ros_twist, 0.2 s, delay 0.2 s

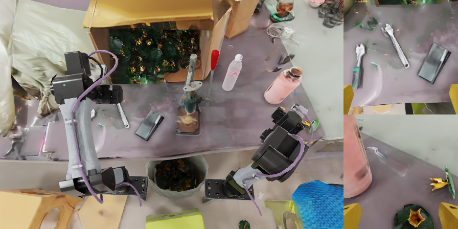R 315 -517 116, 66 -66 -36, -70 -71 3, 75. L 270 278 314, 47 1 -88, 2 -100 1, 93. Camera -114 17 929, 46 1 -89, 4 -100 0

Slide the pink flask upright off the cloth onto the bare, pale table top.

right_twist: {linear: {x: 0.158, y: 0.102, z: -0.125}, angular: {x: -0.03, y: -0.17, z: -0.20}}
right_gripper: {position: 0.076}
left_twist: {linear: {x: 0.000, y: 0.000, z: 0.000}, angular: {x: 0.00, y: 0.00, z: 0.00}}
left_gripper: {position: 0.093}
